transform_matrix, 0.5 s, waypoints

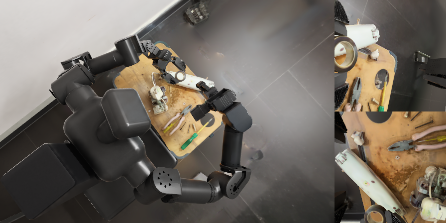R 412 -77 206, 3 31 -95, 6 95 32, 72. L 400 71 145, 27 -78 -57, -94 -34 1, 56. Camera 126 -145 1460, 8 9 -99, 77 -64 0
right matrix: -0.997 0.065 0.031 0.412 0.071 0.947 0.314 -0.077 -0.009 0.315 -0.949 0.206; gripper: 0.072
left matrix: 0.197 -0.941 0.274 0.400 -0.533 -0.338 -0.776 0.071 0.823 0.007 -0.568 0.145; gripper: 0.056

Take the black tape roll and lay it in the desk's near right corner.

right matrix: -0.956 -0.281 -0.077 0.415 -0.292 0.924 0.247 -0.039 0.002 0.259 -0.966 0.200
left matrix: 0.182 -0.951 0.250 0.402 -0.562 -0.309 -0.767 0.028 0.807 -0.001 -0.591 0.148; gripper: 0.040
